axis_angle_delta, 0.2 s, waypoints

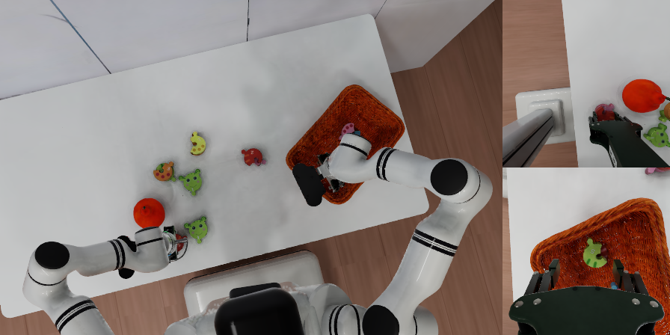R 307 -248 138, 1 -1 -100, 98 21 0, 62. L 227 179 29, 0 0 -100, 99 -10 0, 50. Camera 198 -24 1417, 13 -3 -99, -22 -97 0

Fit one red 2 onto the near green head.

right rotation: -0.50 0.09 -0.86 0.1; gripper: 6.3
left position: -0.1 -0.2 1.5; rotation: -0.20 0.11 -0.97 0.4; gripper: 3.8
